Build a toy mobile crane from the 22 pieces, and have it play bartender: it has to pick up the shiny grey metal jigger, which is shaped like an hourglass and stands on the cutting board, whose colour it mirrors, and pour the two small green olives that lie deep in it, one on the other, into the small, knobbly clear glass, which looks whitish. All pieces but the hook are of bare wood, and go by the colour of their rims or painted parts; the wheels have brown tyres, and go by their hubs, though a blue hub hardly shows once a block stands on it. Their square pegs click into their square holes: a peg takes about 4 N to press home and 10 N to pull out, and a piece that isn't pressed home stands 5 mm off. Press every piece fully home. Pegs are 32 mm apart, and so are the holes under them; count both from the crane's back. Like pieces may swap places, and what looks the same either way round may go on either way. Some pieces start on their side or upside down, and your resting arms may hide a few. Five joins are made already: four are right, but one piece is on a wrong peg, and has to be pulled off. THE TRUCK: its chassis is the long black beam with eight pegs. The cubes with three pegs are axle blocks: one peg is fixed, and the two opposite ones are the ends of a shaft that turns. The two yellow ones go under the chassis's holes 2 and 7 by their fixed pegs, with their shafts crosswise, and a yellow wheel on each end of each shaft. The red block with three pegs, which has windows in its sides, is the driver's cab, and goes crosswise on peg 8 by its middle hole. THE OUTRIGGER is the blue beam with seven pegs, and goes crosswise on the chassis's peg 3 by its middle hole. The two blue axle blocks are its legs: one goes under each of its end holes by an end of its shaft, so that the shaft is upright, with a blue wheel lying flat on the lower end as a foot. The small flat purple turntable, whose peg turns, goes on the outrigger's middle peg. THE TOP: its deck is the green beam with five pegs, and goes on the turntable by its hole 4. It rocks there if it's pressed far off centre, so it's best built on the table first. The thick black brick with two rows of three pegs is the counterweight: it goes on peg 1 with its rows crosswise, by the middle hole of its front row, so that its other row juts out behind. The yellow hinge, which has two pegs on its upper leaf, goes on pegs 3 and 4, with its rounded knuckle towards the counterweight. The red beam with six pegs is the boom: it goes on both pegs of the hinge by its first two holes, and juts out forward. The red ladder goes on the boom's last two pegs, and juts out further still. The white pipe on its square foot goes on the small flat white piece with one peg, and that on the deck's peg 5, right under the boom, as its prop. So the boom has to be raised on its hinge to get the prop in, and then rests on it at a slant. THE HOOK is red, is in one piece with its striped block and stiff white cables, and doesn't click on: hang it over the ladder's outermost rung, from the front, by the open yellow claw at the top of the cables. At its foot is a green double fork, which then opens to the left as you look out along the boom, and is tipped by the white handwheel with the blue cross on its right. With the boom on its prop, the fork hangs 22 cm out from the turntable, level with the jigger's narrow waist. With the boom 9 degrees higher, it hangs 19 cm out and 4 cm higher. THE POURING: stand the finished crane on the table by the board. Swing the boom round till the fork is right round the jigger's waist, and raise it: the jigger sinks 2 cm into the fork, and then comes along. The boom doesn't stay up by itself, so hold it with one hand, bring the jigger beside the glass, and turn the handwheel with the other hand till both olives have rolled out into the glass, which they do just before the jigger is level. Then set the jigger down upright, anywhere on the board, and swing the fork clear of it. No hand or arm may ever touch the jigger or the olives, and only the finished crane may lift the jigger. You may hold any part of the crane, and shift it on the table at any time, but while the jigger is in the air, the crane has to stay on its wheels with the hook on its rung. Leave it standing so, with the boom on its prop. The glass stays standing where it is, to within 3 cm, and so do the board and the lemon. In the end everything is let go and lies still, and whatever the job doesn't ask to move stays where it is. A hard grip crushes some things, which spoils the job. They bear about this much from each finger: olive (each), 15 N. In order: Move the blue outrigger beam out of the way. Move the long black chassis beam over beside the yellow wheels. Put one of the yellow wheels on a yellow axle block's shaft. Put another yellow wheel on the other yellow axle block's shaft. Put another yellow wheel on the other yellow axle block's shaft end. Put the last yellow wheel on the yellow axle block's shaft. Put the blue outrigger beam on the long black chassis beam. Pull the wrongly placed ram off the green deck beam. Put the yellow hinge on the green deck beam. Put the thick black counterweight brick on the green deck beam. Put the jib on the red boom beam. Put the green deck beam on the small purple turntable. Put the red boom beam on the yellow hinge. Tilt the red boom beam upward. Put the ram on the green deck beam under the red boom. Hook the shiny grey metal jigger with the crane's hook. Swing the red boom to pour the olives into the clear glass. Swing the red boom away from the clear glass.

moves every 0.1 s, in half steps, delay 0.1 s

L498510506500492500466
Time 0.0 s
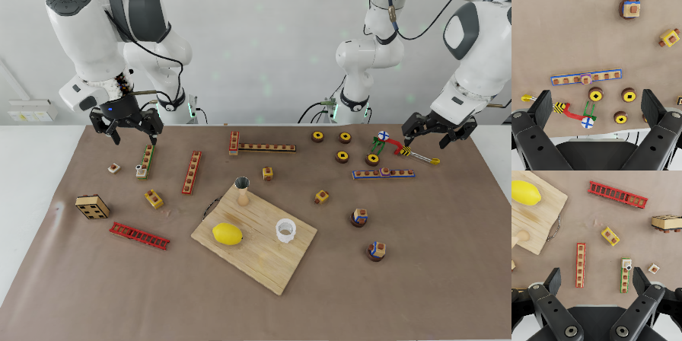C554 R431645372500600501400500501087e415588489 L613652375499600509400499509087e616590488

L496522510500484498466
L490544522498466496467
L484564530496452496483
L476586548494434494500
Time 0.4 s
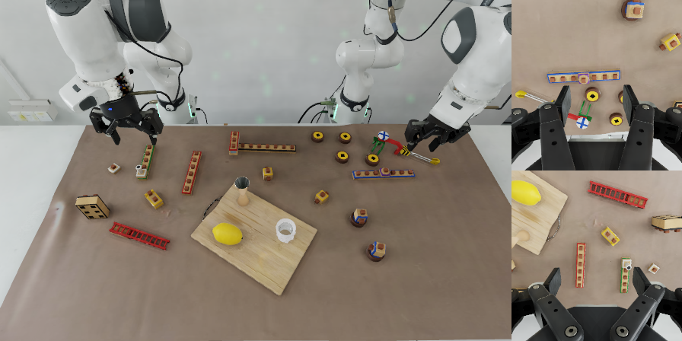C554 R431645372500600501400500501087e415588489 L612657376499600509400500496053e615590490

L472600564494422492500
L469608578492412492500
L469612584492408492500
L471612586490406494500
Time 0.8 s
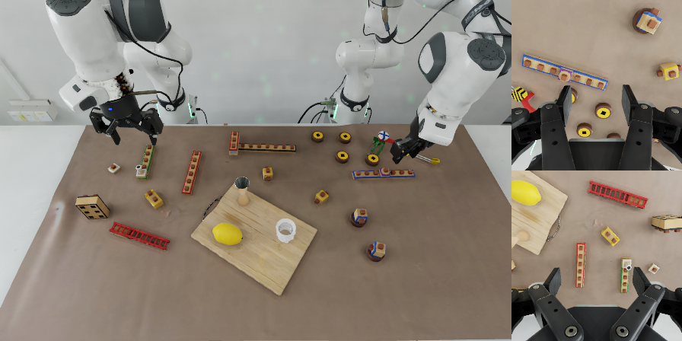C554 R431645372500600501400500501087e415588489 L608674382500600509411504455053e614589495

L471612586490406494500
L471612584490406496500
L471612582490404496500
L473608578490408498500
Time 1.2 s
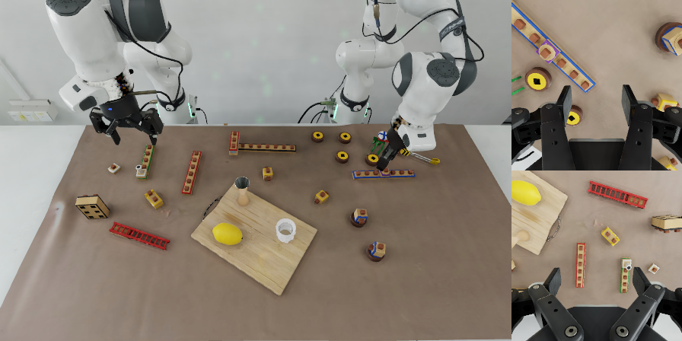C554 R431645372500600501400500501087e415588489 L603693391501600506443506418053e613588501

L475604574490410498500
L480592566490418498500
L482584560492426500500
L486572548492442500500
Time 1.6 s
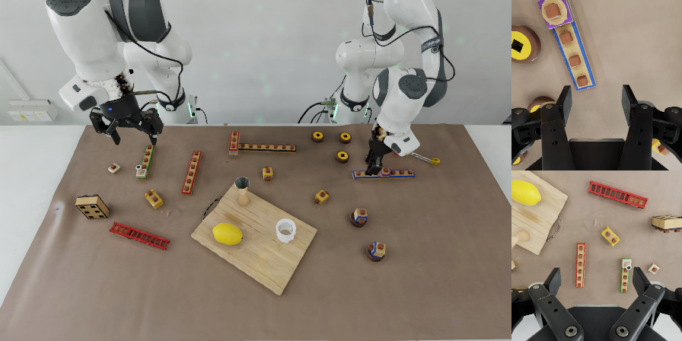C554 R431645372500600501400500501087e415588489 L599710400501600504482504402053e612587503

L490566538492454500500
L494552524494470500500
L494542514496482502500
L496526506498490502500
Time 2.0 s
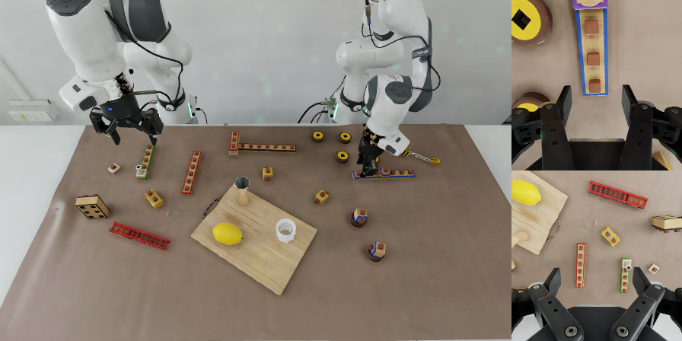C554 R431645372500600501400500501087e415588489 L599718405501600502499502400053e611587503

L494516500498494502500
L494510498498494502500
L492508498498494502500
L492506498
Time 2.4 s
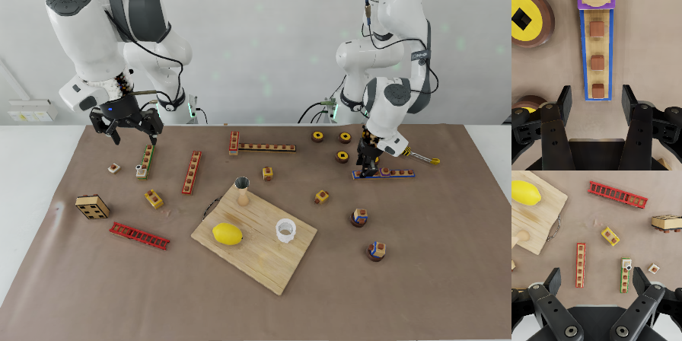C554 R431645372500600501400500501087e415588489 L599720405501600502501502400053e611588502

L492506498
L494506498
L496506500
hold
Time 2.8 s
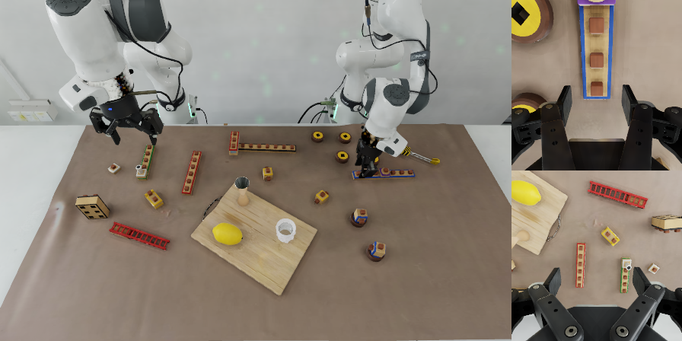C554 R431645372500600501400500501087e415588489 L598720405500600502502502400053e611588502

hold
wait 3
L500506500
L500512498
L500518498
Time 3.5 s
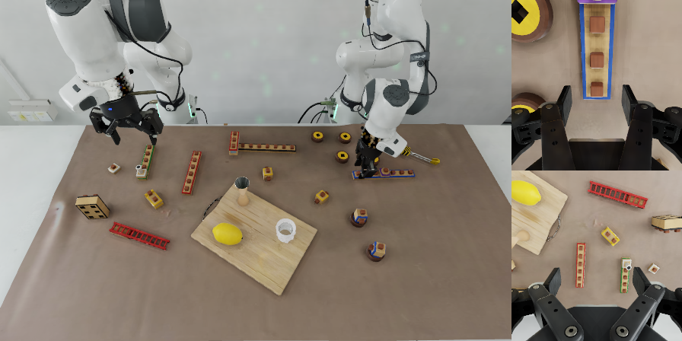C554 R431645372500600501400500501087e415588489 L598721405500600501503501400053e611588501

L500518498
L500520498
L502520498
L502520500
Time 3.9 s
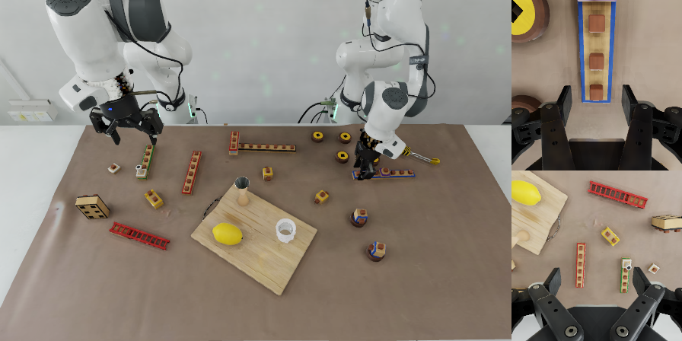C554 R431645372500600501400500501087e415588489 L598724405500600501503501400053e611588499

L502516500
L502510500
L504504500
L504502498
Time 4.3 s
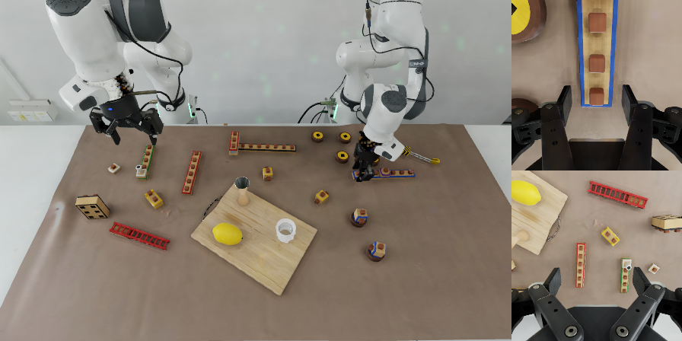C554 R431645372500600501400500501087e415588489 L597726405499600502503502400053e611588497

L504500498
L504500498
hold
L504500498498502498460
L504500498498502498460
L502500500500502498460
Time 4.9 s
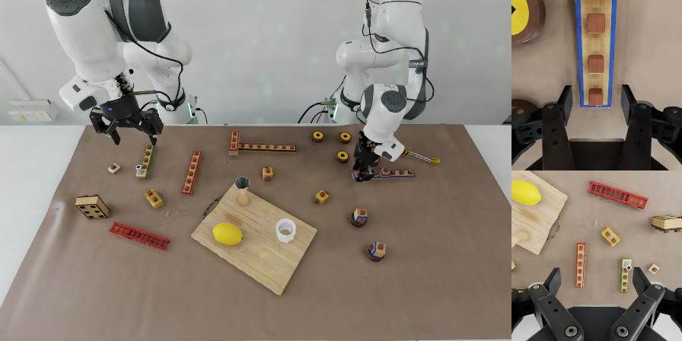C554 R431645372500600501400500501087e415588489 L598726404500600501503501400036e611588497

L502502502500500498464
L502502502500500500469
L502502502500500500469
L502502502500500500469
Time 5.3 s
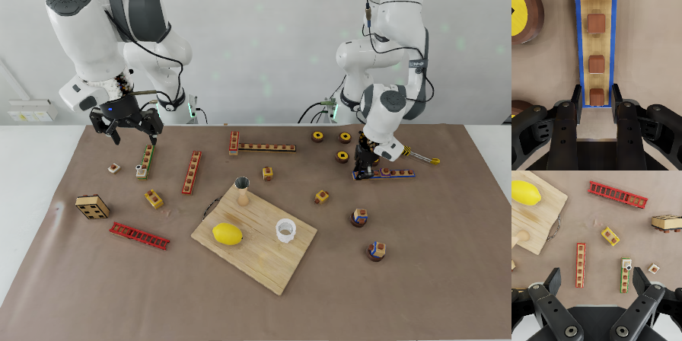C554 R431645372500600501400500501087e415588489 L598726404500600501502501400031e611588498

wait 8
L502484502
L500468502
L498432492
L496396484
L492352460500502500490
L486324442
L477336406500506502490
